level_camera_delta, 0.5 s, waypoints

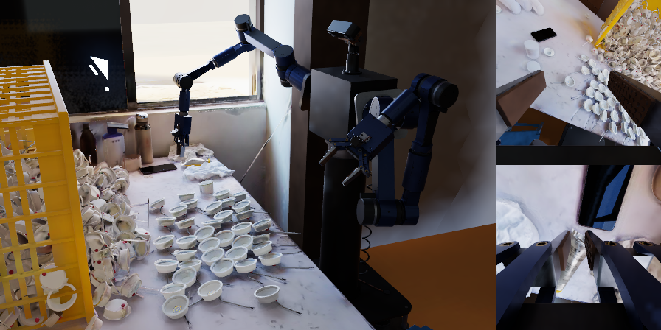R -310 766 2261, -11 99 -4, -60 -3 80, 19. L 215 476 1237, -72 65 -25, -61 -40 68, 75. Camera 845, 0 34 94, 100 0 0

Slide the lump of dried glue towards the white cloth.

R421513462505437517499
